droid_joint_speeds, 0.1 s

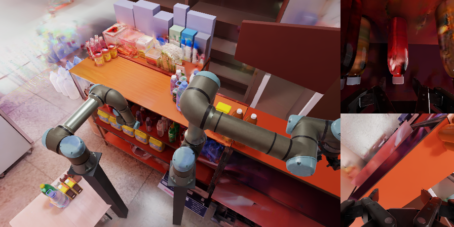R joints -22 -90 90 -106 -71 -39, 3 -901 754, 23 -36 -91, 93 37 9, 88. L joints 71 0 78 -241 -92 1, 790 168 182, 89 -34 -29, 35 94 0, 60. Camera -480 -291 1541, 63 8 -77, 12 -99 0

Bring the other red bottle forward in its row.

[0.00, 0.00, 0.00, 0.00, 0.00, 0.00, 0.00, -0.01, 0.04, -0.19, 0.14, 0.01, 0.00, 0.32]
